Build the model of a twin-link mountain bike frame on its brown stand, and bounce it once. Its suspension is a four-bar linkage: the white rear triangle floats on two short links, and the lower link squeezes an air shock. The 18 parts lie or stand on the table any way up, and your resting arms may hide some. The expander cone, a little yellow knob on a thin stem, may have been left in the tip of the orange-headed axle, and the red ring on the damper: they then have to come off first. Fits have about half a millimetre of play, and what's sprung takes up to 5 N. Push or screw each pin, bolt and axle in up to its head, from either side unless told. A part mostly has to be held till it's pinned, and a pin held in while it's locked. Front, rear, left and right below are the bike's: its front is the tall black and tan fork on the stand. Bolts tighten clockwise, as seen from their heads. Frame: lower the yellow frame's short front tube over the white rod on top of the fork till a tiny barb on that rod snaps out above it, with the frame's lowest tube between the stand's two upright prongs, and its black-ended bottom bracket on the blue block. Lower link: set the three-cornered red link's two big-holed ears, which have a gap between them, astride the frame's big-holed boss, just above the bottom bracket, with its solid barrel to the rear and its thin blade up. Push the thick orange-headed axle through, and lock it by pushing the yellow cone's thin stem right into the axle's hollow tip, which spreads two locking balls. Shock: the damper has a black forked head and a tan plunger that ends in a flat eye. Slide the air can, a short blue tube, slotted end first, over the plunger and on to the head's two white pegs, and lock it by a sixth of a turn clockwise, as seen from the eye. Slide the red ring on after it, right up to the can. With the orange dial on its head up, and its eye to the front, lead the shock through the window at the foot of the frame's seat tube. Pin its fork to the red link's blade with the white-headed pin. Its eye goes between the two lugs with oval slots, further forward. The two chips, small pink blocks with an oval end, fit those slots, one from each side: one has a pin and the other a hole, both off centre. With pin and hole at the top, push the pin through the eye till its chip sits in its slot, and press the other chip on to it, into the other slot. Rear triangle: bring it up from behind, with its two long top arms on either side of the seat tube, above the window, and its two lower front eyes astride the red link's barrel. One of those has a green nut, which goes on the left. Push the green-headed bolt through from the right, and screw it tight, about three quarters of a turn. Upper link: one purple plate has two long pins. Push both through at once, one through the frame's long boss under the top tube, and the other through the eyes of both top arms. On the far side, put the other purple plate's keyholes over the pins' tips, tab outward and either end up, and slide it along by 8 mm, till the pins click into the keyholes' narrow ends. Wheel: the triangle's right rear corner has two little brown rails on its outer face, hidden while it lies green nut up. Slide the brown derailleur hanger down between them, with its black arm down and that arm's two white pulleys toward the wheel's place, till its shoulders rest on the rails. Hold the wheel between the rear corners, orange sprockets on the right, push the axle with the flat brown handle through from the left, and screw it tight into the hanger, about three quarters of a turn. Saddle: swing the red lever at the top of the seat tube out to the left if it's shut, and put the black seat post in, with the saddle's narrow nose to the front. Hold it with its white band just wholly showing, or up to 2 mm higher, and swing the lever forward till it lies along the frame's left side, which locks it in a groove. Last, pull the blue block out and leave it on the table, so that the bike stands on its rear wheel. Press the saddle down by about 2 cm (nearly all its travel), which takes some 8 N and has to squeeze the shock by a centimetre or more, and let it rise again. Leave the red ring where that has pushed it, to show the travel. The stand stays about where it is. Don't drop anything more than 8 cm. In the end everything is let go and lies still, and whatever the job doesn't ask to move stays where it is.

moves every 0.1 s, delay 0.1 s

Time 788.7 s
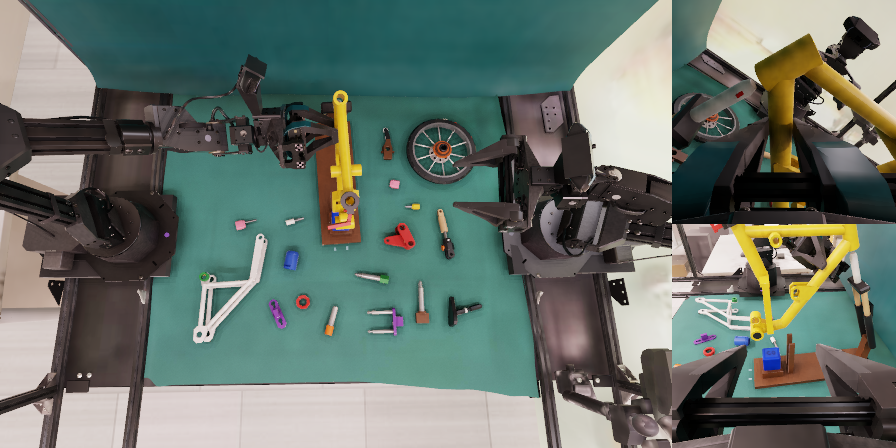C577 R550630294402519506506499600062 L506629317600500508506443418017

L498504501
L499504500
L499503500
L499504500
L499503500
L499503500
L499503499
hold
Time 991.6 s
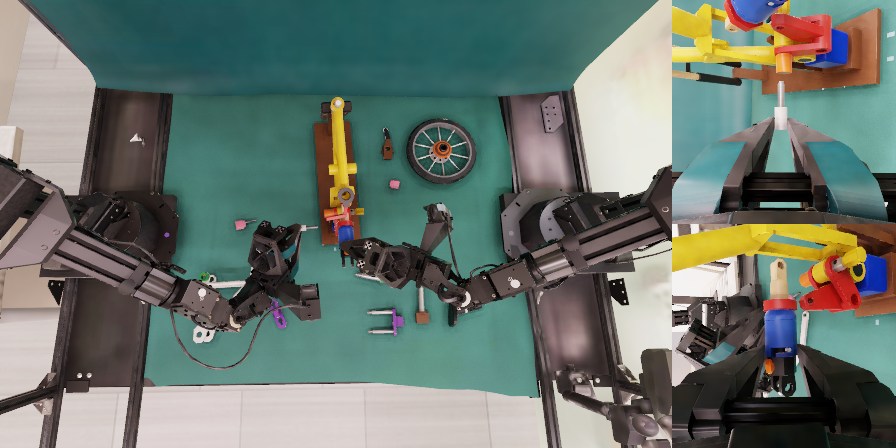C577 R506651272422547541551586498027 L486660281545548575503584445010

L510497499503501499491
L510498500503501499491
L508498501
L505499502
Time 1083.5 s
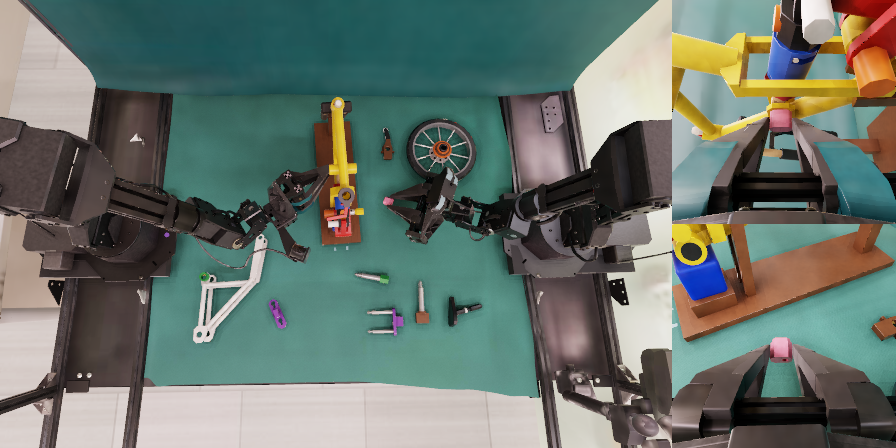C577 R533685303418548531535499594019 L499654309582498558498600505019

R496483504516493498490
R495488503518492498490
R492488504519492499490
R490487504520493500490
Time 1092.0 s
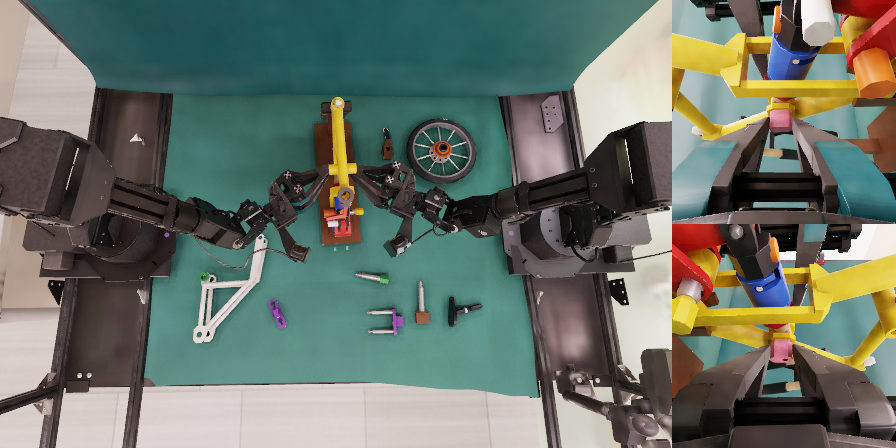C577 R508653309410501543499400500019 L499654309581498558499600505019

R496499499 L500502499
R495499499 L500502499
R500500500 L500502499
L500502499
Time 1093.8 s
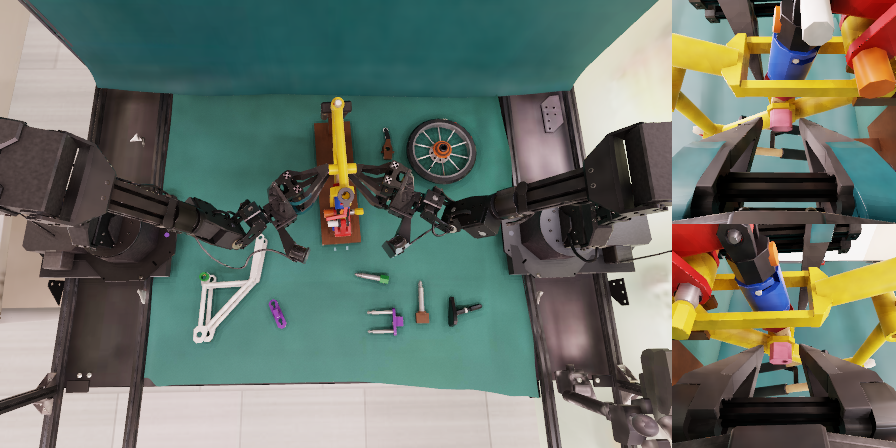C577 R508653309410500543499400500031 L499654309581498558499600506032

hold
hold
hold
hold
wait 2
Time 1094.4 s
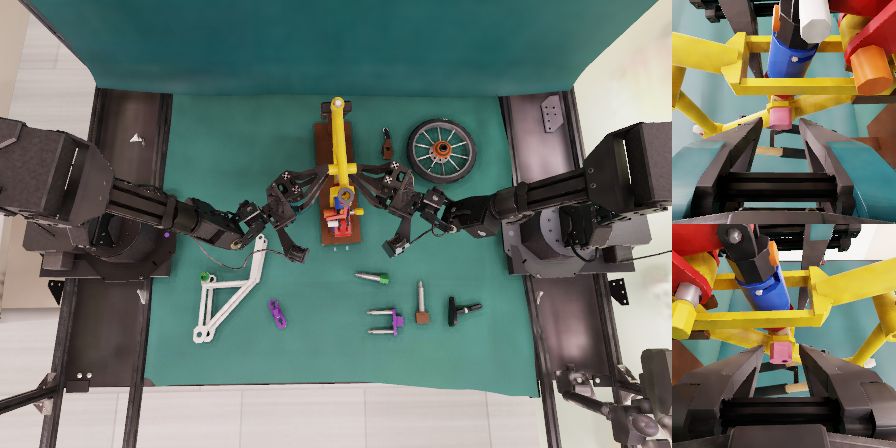C577 R508653309410501543499400500031 L499654309582498558499600506032

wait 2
R509500495 L494501496
R518500491 L488501490
R527495487498501502500 L481495481501500499500
R531490486496502505500 L477488475503501498500
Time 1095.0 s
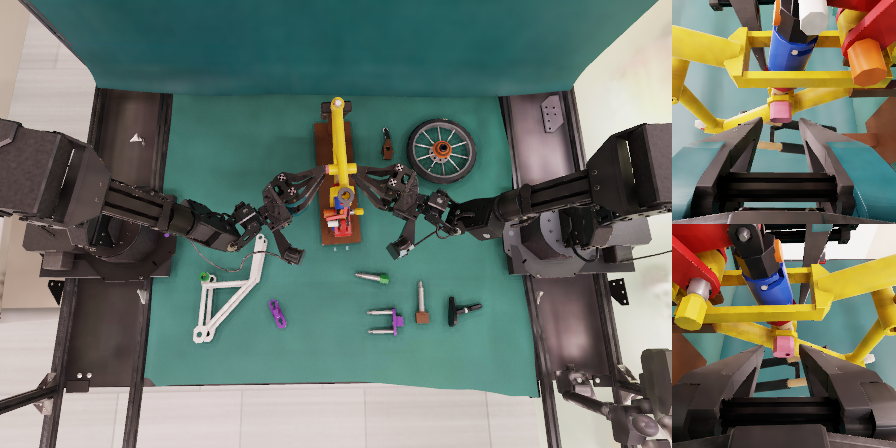C577 R511654308410501544499400500031 L496653307581498558499600505032

R525486491493503507500 L482477475507502497496
R517484496491504509500 L488469478510503495500
R513484500490505509500 L492465481511502494500
R512485500490505509500 L491465481511502494500
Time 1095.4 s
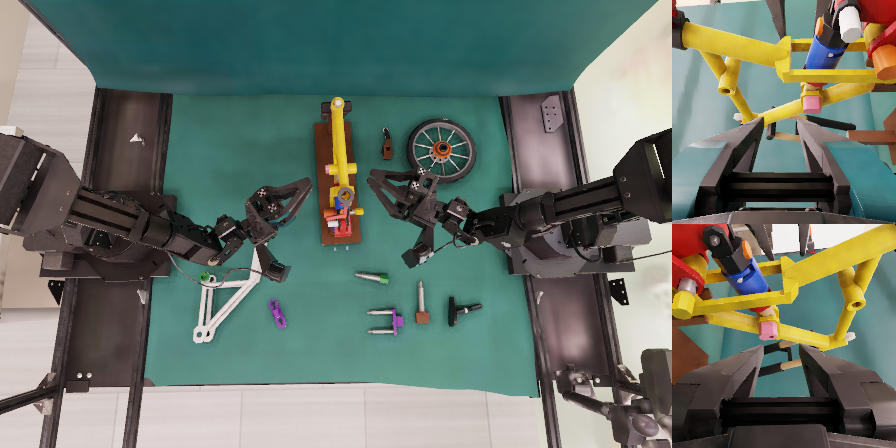C577 R518649305412497547507401508031 L491645299583489555504599513029

R511486499490504509500 L490464480511502494500
R511486500490504509500 L489464480511502494500
R511487500490504509500 L487465481510501493500
R512488500490504508500 L485466482510501493500
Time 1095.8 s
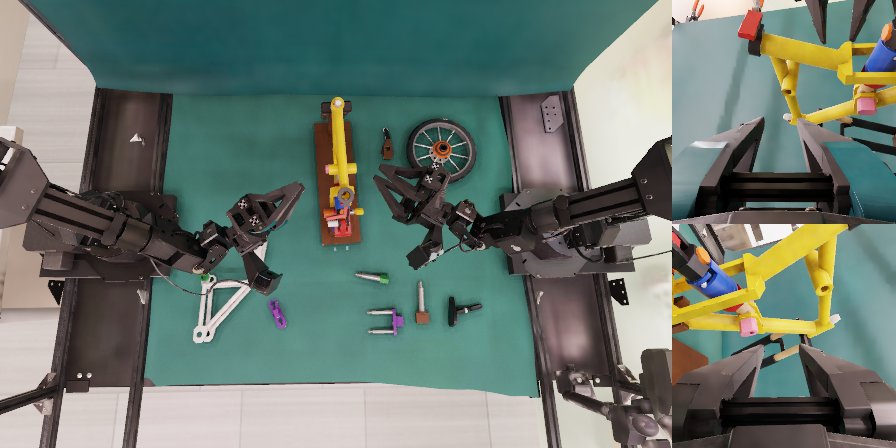C577 R521643305416494553520404521031 L487630292582474551514595527029

R512489499490504508500 L484465483510500493500
R510496495488502507500 L482466484510500493500
R507502492487501506500 L481466484510499493500
R506505491487499504500 L480467484509499493500
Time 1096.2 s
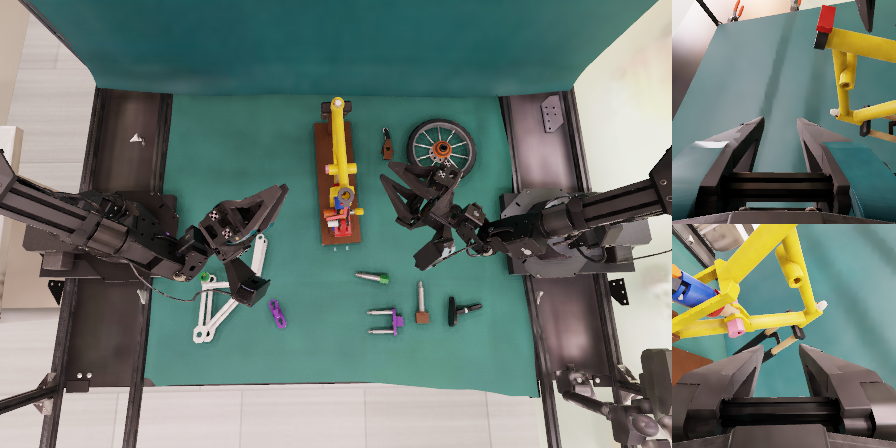C577 R524641304418494557529409531031 L481618287579462548522591536029

R503510488487498502500 L478468486509498493500
R502514486487496501500 L477469488508498492500
R500518483487495500500 L476470488508497493500
R500520482487495499500 L474471489507497493500
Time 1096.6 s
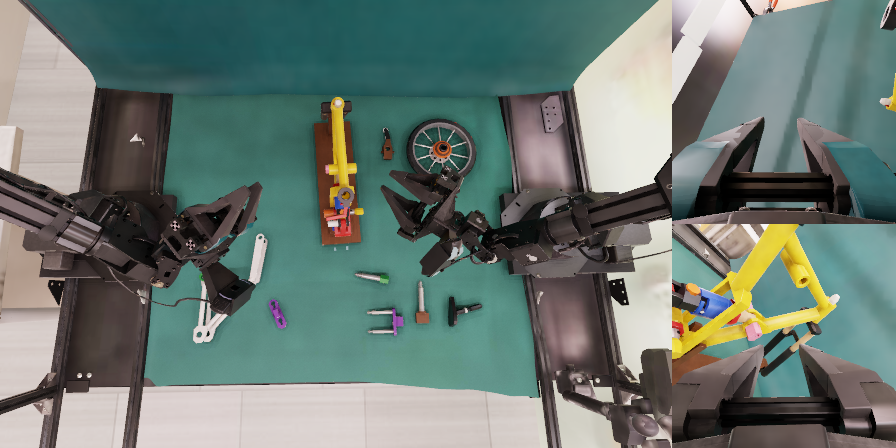C577 R524644299416500554531418548031 L472604283573448545530583547029

R501521482487496498500 L473472491507496493500
R502521482487496498500 L472473493506496493500
R502525479485496498500 L484479488505500496500
R503528476483495497500 L496485483504505500500
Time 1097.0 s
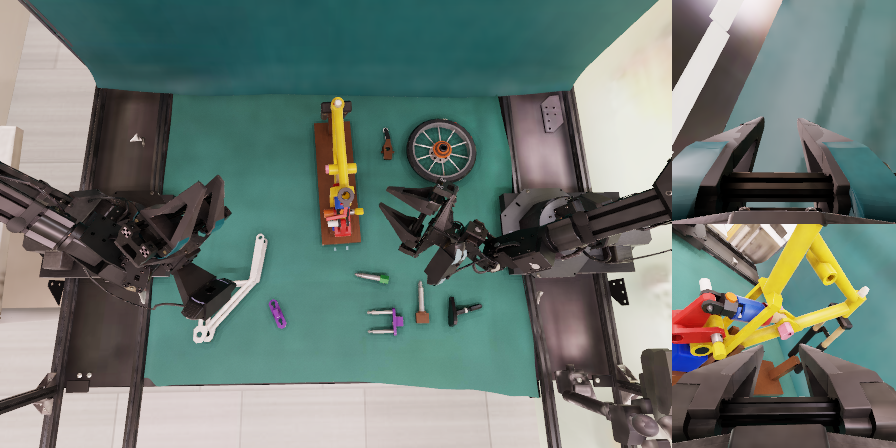C577 R524649293414508550528426561031 L463595281566440545535578552029

R505530473481495497500 L515497477503511507500
R506530473481496496500 L529507473502514511500
R505521482488497497500 L526507479501511509500
R507521482488497496500 L527510479501511510500
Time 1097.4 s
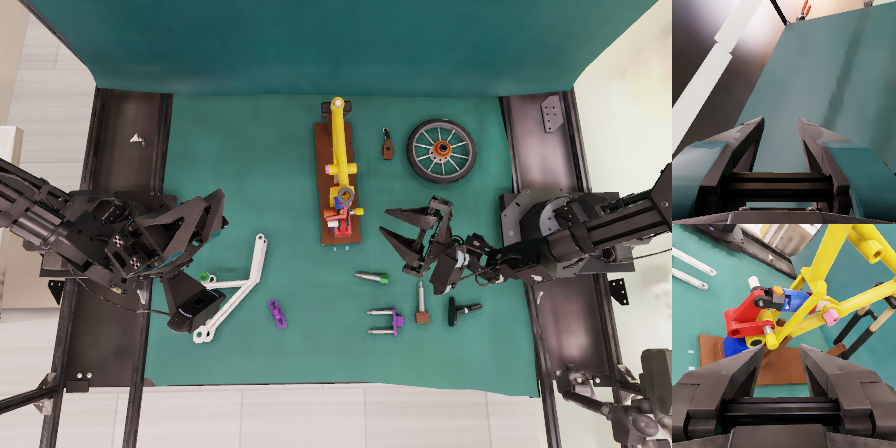C577 R524658284412521542523441578031 L466594275575444535536579549029

R509524480484498496500 L532514475501513512500
R508521484488498497500 L526512481501509509500
R509521482488498496500 L526515480501509510500
R511524479486499495500 L529517477500511512500
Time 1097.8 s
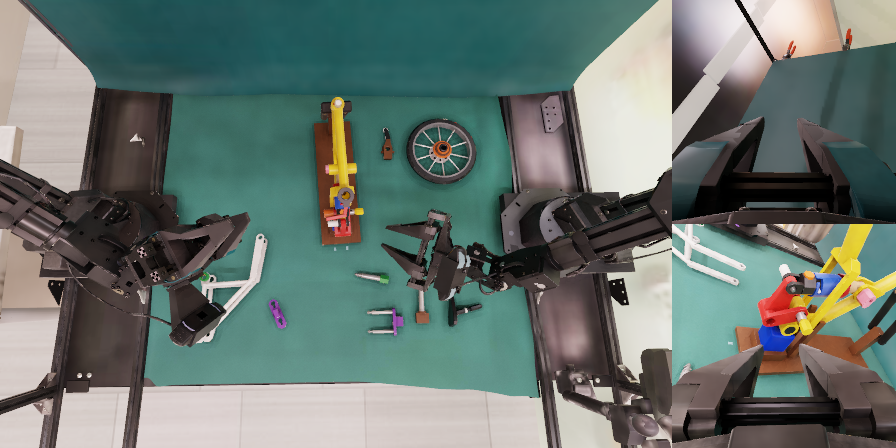C577 R526664277411530535520456588031 L474598269585454524533584543029

R514529473482499494500 L533522472500514515500
R515530472481499494500 L532523471500514516500
R518530473482500493500 L530525471500514516500
R519529474482500492500 L528526471499514516500
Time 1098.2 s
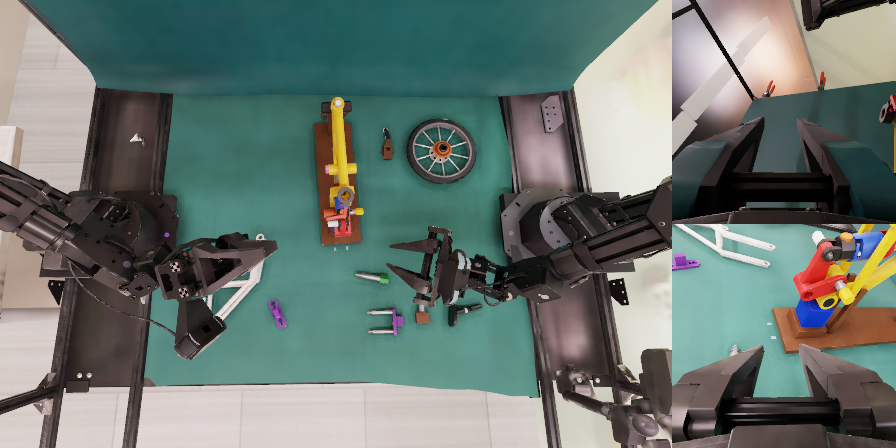C577 R529672269413541527518475595031 L482605261594468511526589537029

R520527475483501492500 L525528472499513517500
R521526479485501492500 L523528472500513518500
R518521483488501493500 L520529473500513518500
R516518487491501494500 L519530475499512518500
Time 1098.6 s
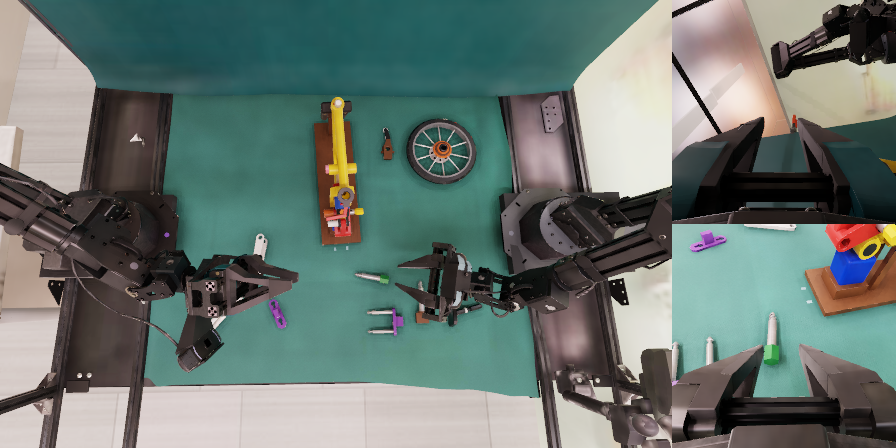C577 R535680259417552518518495598031 L488614251599488495513594532029

R510512494496501496500 L516530476499511518500
R507508499 L514530477500511518500
R505505502 L510531478500511518500
R504503503 L508532479500510519500
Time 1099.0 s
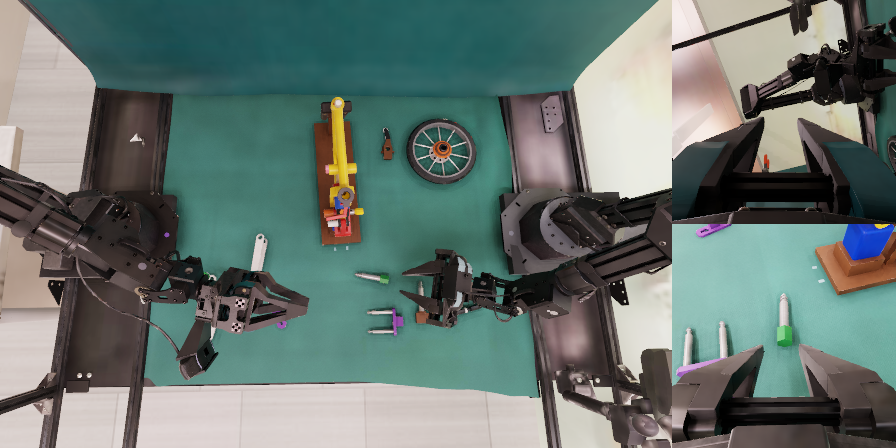C577 R537683257419556515519501598031 L492625242597511478495596529029

R503503502 L506531481500510519500
R503504502 L504531482500510520500
R503503502 L501530484501509520500
R502502501 L499530485501508520500
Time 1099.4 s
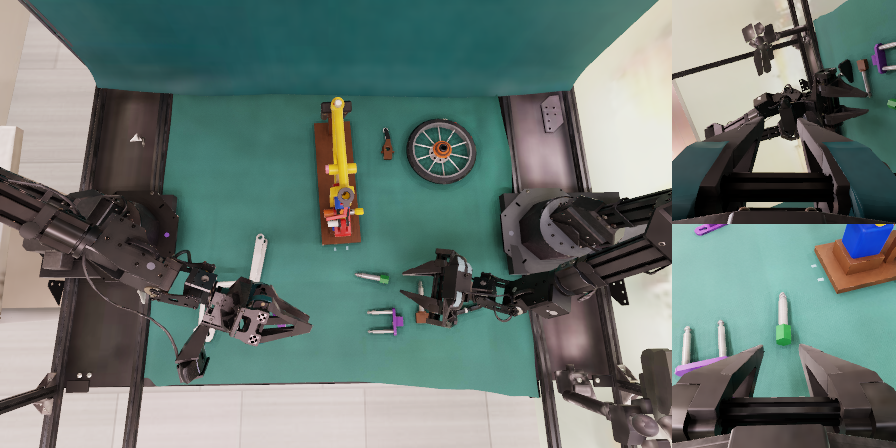C577 R538683257419557516519500598031 L491635236588533466477592530029

L497529487500508520500
L495529489501507520500
L493527492501507520500
L491527492501507521500
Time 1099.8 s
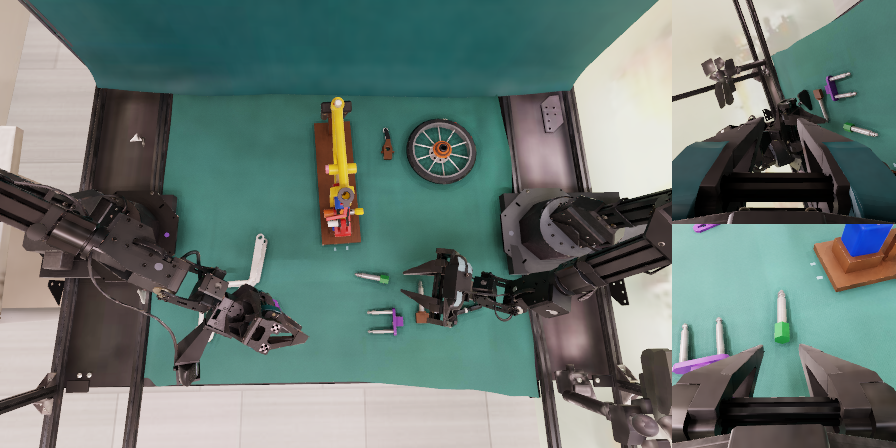C577 R538683257419557516519500598031 L488644233576551460461586534029

L489526495501506521500
L487527497502506521500
L484528501504506520500
L482530505506506520500
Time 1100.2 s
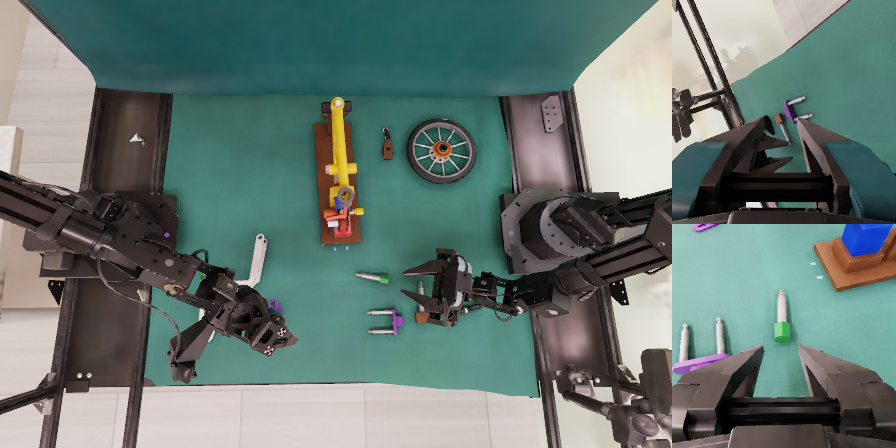C577 R538684257419557516519500598031 L480654231556570456443571540029

L480530509507506520500
L478529511507507520500
L477526513507506520500
L475525513507506520500
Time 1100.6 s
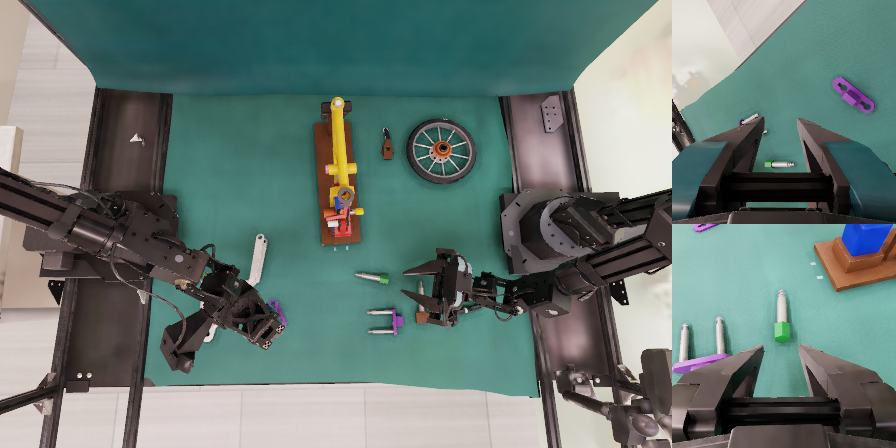C577 R538684257419557516519500598031 L471663235534584459432553551029

L474522514507505520500
L473521516507505521500
L473517516507505520500
L476513515506504518500
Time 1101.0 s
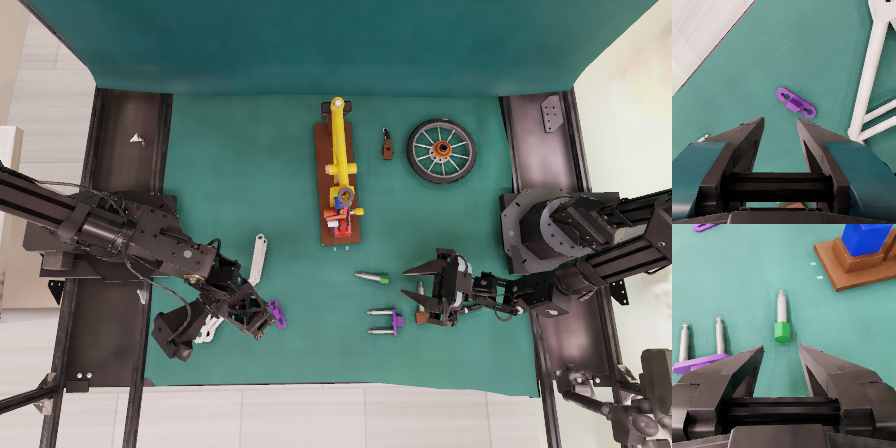C577 R538684257419557516519500598031 L460670241511593465425531559029

L483510511505503514500
L486508510504502512500
L488507508503502511500
L489505507502502510500
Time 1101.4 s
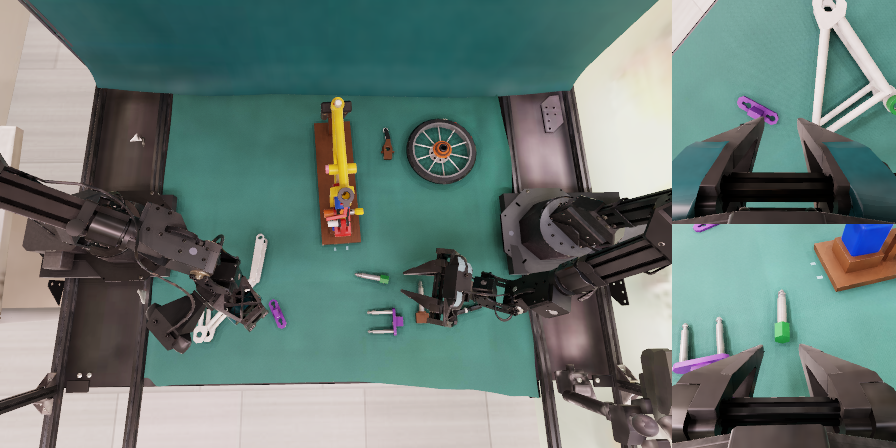C577 R538684257419557516519500598031 L454672244498595470424519562029

L492505506502501509500
L495504504501501507500
L495503504501501506500
L496503503501501506500
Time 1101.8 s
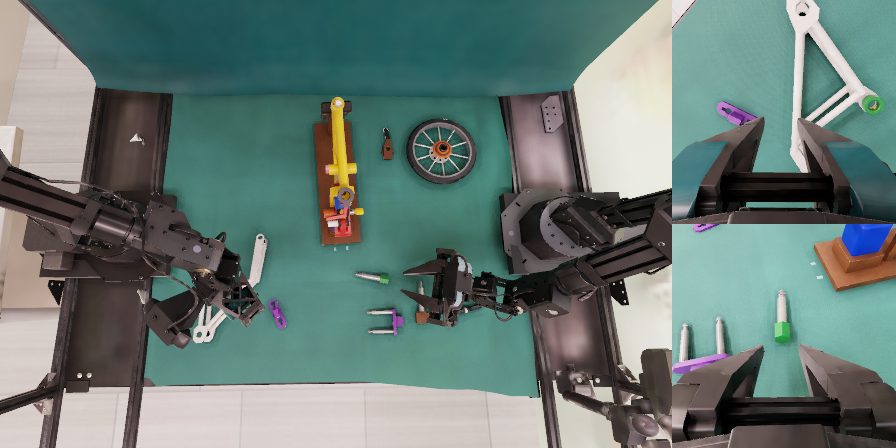C577 R538684257419557516519500598031 L451672247490596472424511564029

L495503504501501506500
L495503504501501506500
L498502502501501505500
L500502501500500504500
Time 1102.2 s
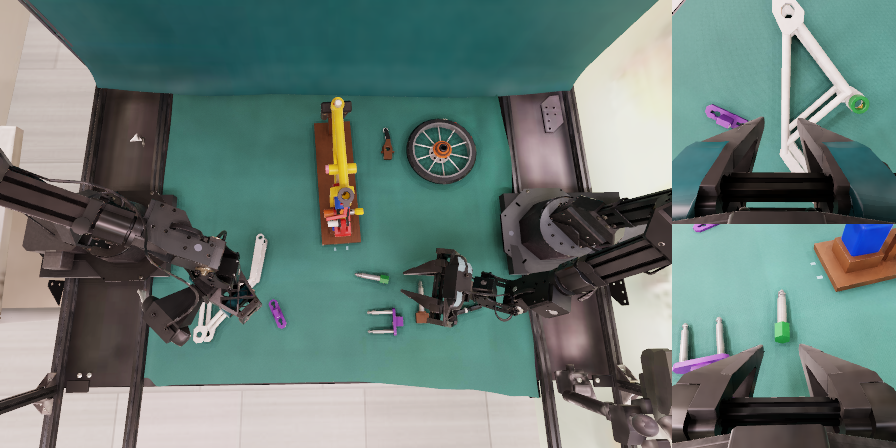C577 R538684257419557516519500598031 L448673248486596474424506565029

L501502499
L502502499
L502502498
L502502498
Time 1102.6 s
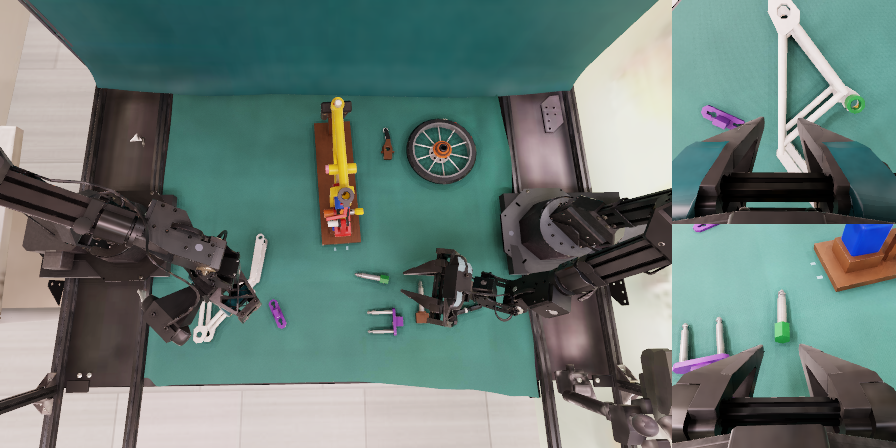C577 R538684257419557516519500598031 L448673249484595475424505565029

L501502499
hold
hold
hold
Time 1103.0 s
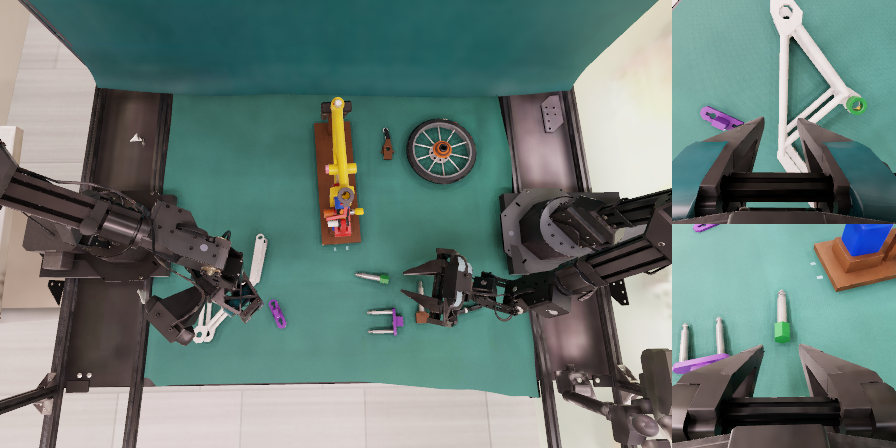C577 R538684257419557516519500598031 L448673248483595474423504564029

hold
hold
R496505501500500499500 L499505499
R492509501499499498500 L498511497
R488513503 L496515497
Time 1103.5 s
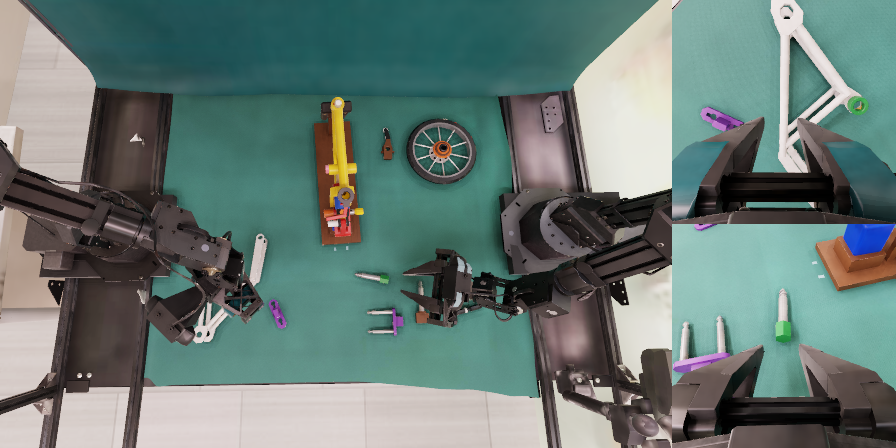C577 R538684257420557515518500598031 L449674248483595474423504564029

R485513504499501498500 L492518497
R489508502 L492513497
R489507502 L492513496
R489506501 L492513496
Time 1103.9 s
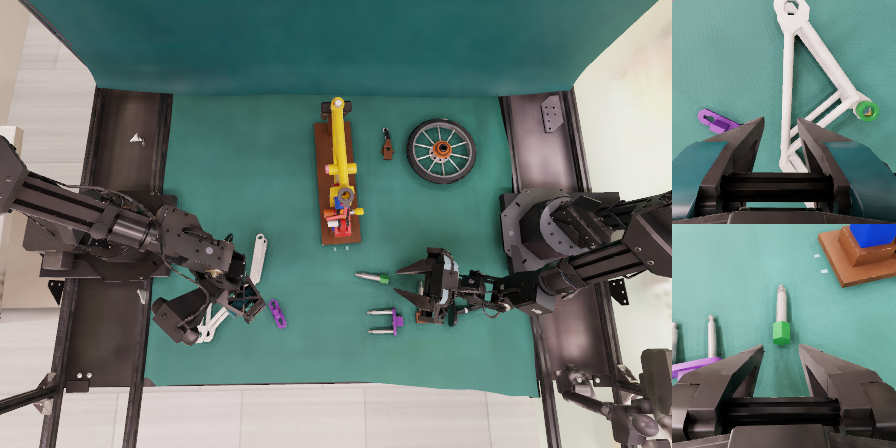C577 R535689258421560514518500598031 L449678247484595473423505563029

R489506502 L492512497
R490504502 L492511497
R490504503 L492511497
R490504502 L492510497
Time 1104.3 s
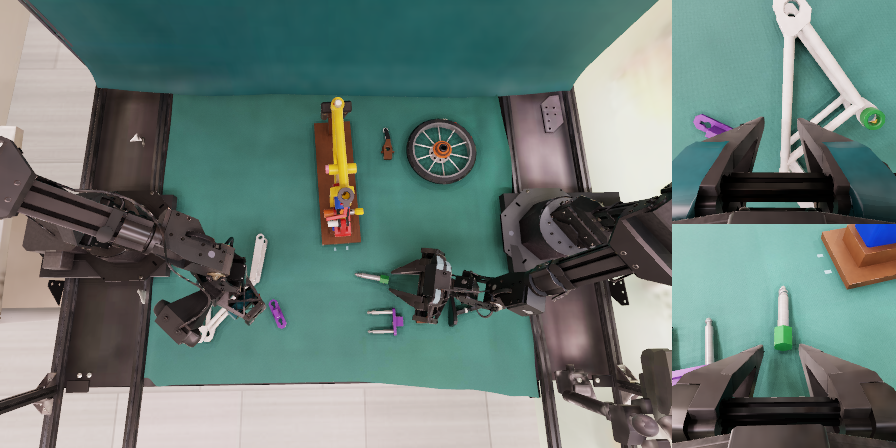C577 R532691258421560514518500598031 L448681247484595473423505563029

R491503502 L492510497
R491502502 L492509497
R493501502 L492507498
R494500502 L493506499
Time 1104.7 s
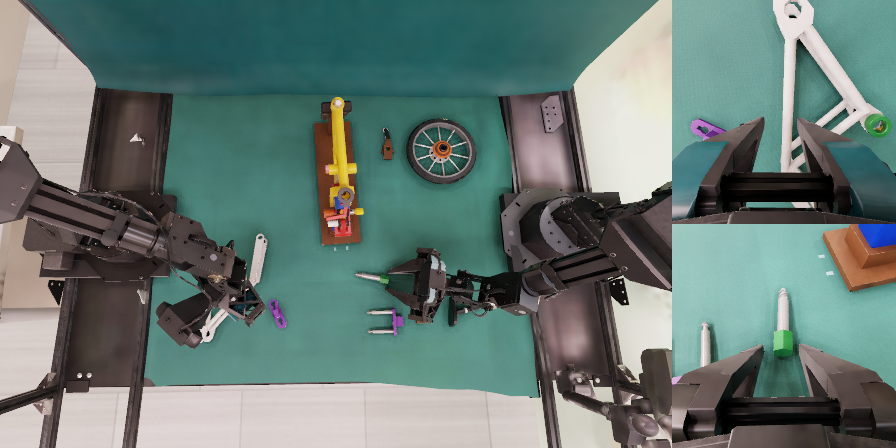C577 R530692258421560514518500598031 L448683246484595473423505563029

R495500501 L493505499
R495500501 L493504499
R496499501 L493503500
R496499502 L493503500
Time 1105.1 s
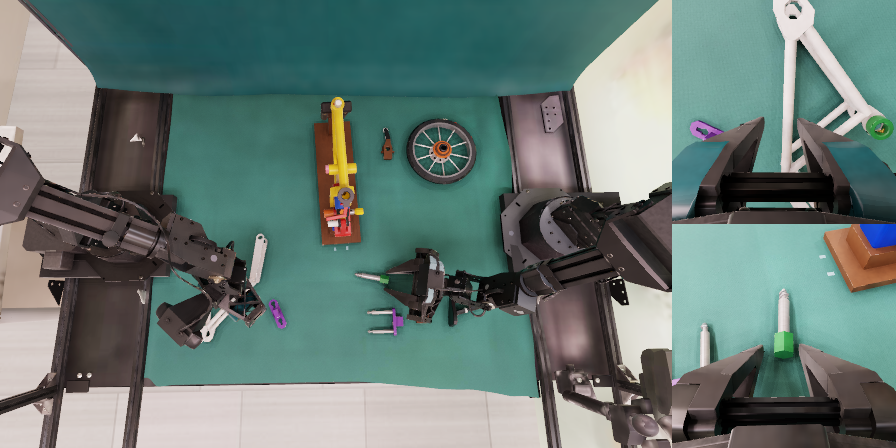C577 R530692258421560514518500598031 L448684246484595473423505563029

R497499501 L493503500
R498500501 L495502500
L497501500
hold
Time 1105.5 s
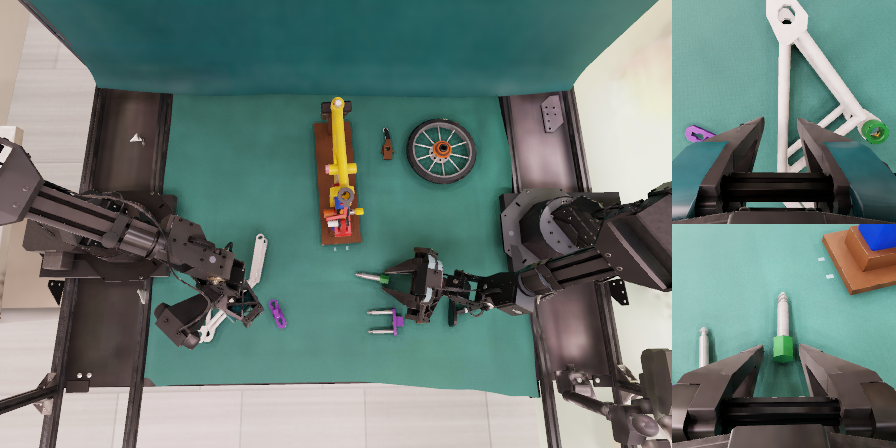C577 R529692258421560515518500598031 L447684246483595474423504564029

hold
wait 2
R500499500500500500469 L500500500501500499472
R500500501500500500469 L500500500501500499472
R500499500500500500483 L500499499500500499486
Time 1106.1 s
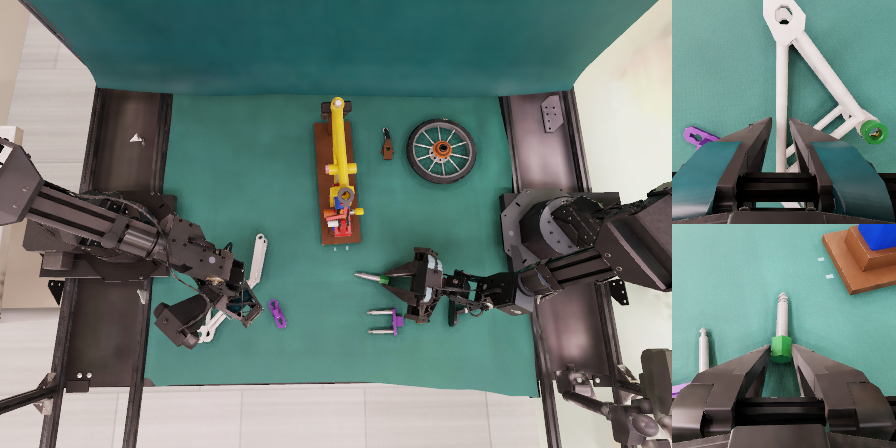C577 R529692259421560515519500598017 L446684246483595474424504565011

R500500500500499500485 L500499500500500500494
R500500500500499500485 L500500500500500500494
R501500500500500499485 L500500500500500500494
hold
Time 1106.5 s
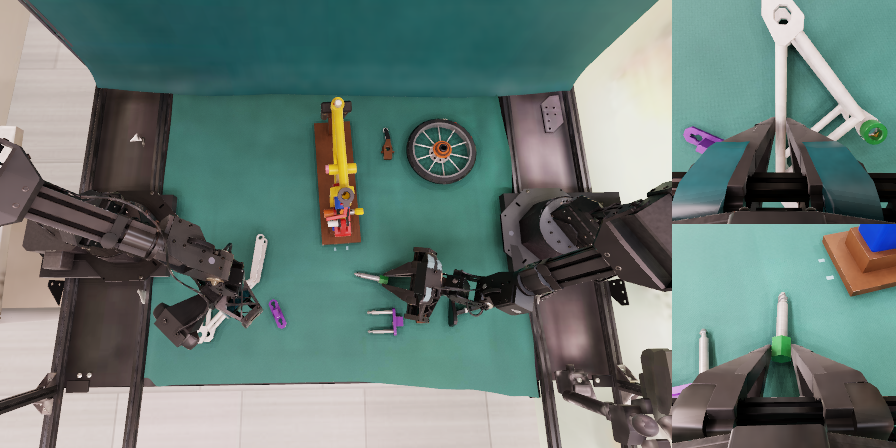C577 R529692259421560515518500598016 L446685246483595474424504565007

hold
hold
hold
R500491499 L500491500
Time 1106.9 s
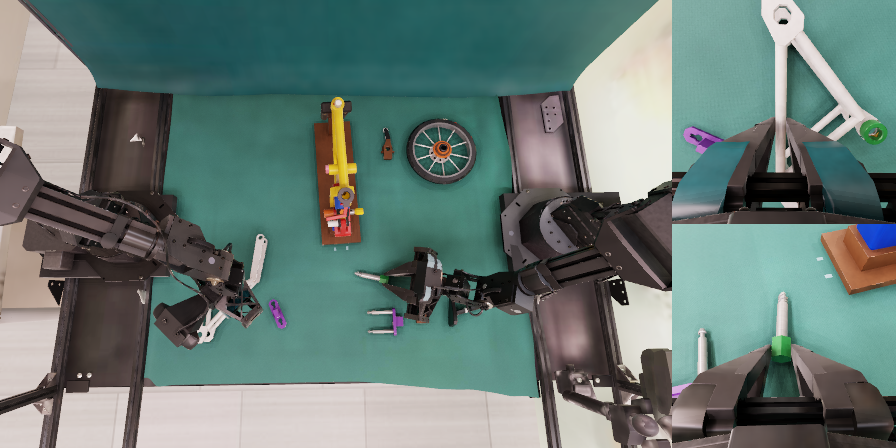C577 R529692259421560515519500598016 L446685246483595474424504565007

R500482500 L500483500
R501473503504499501490 L508473496499500495494
R503471507507498501490 L517467493498499491494
R506480511512497501490 L528473487496499485494
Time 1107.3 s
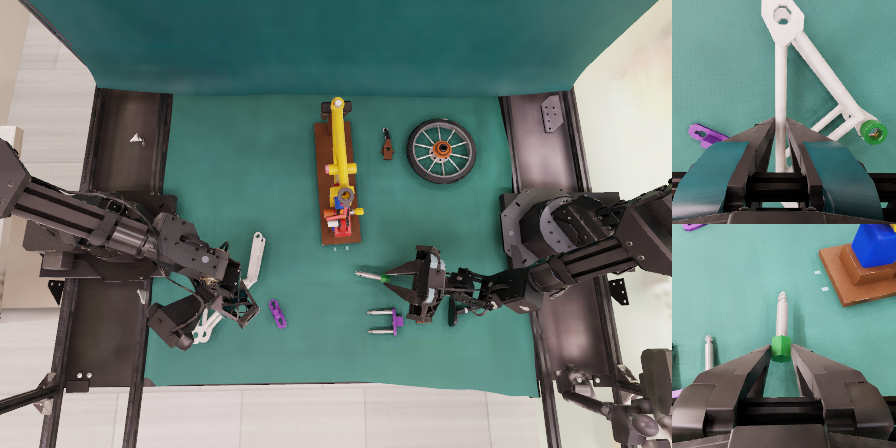C577 R529684260421559516517495599016 L447678245486596474424506565007

R508490515516496500490 L535480484495499480494
R510497516519495500490 L539484482494499477494
R510497515520495500490 L540484481494499477494
R510497514520494500490 L541481481494499477494
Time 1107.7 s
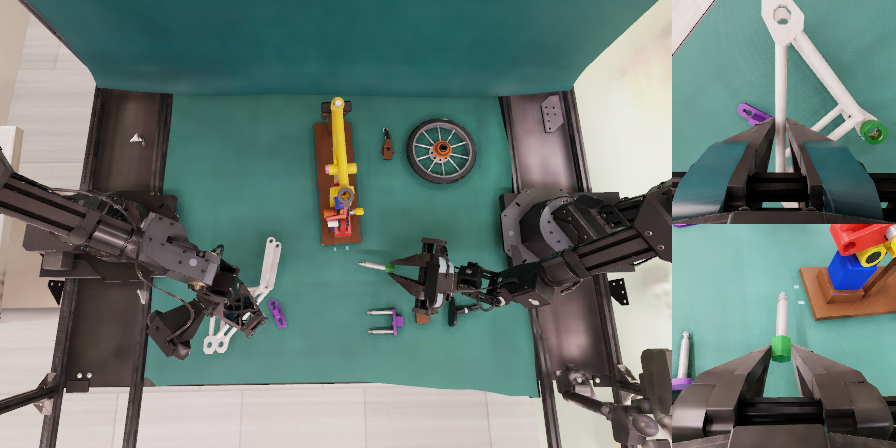C577 R532681265420555524512474596016 L458674240508595470427526563007

R510498514520494500490 L541478481493499477494
R510498514520495499490 L539474482493499476494
R511498514520495498490 L539471482493498476494
R511497514520495498490 L538470483493498476494
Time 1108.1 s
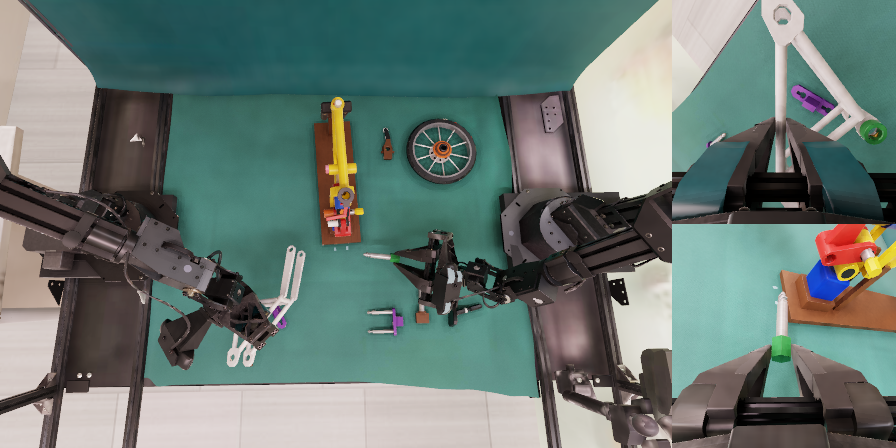C577 R534680270418549531506455589016 L468670236529589465435545561007

R511497514521495498490 L538470484494498476494
R511497514521495498490 L539475488495498476494
R512496513521495498490 L541481492497497475494
R512495513520496497490 L540489497499496476494
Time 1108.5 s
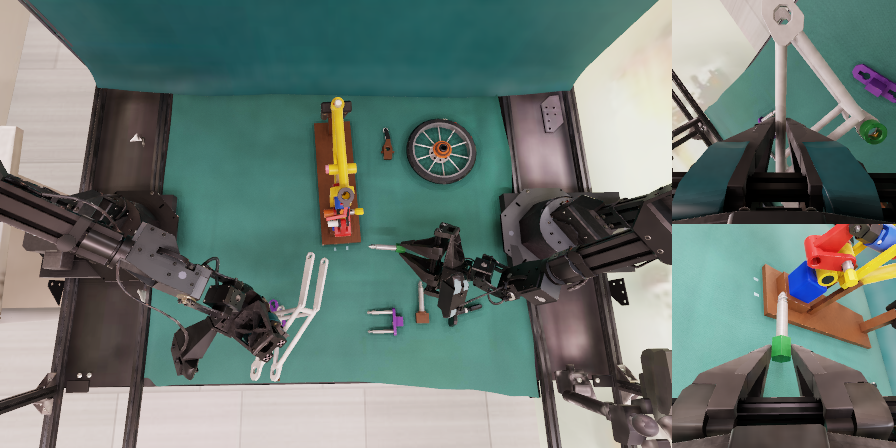C577 R537678276417541538500432573016 L482662231555574461452566557007

R511494512520496497490 L538496501501496478494
R511494512520496497490 L534499505502495479494
R511493512521496498490 L532498507503494479494
R511493511521496497490 L529496510504494478494
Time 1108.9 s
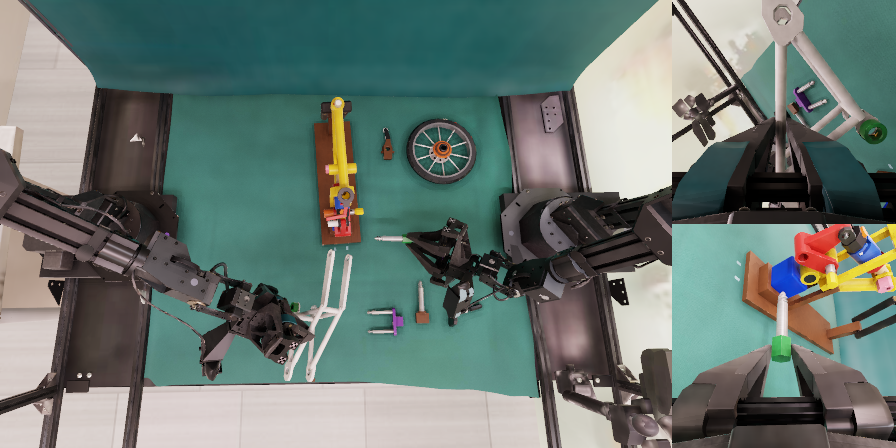C577 R540675280417533544495416554016 L493661232574558466467575558007

R511492511521496497490 L526496511505494479494
R509492510521496498490 L523495513506494480494
R506492510521496499490 L521494514507493480494
R492495505516494503490 L517492516507493480494
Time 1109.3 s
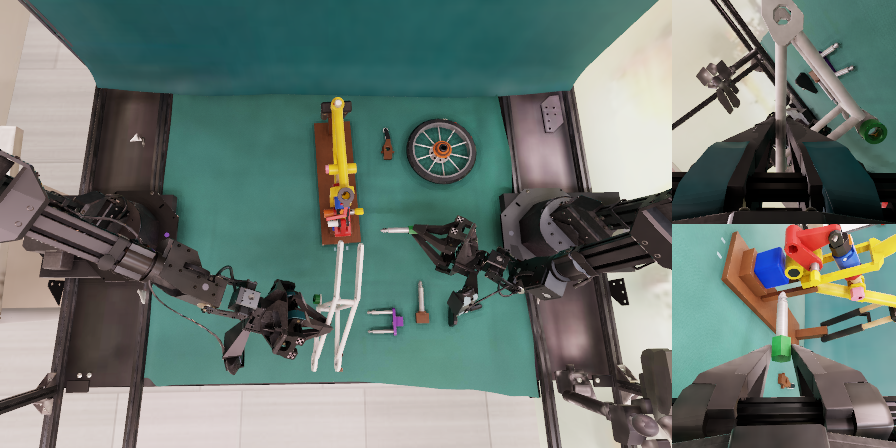C577 R542672284416525548491406534016 L500659236587543474481576562007

R480499501512492507490 L514492516507493481494
R482501502506494506490 L509494511505495487494
R482502501502496504490 L507496514505495489494
R482502498500498502490 L505498517505496489494
